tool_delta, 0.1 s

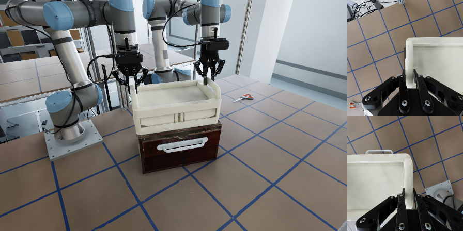R -160 315 697, 0 100 0, -97 0 -25, 23. L 153 312 782, 5 98 -20, -97 0 -25, 27. Camera 658, 0 53 85, 100 0 0

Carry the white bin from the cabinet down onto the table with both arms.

R500500500500500500477 L500500500500500500474
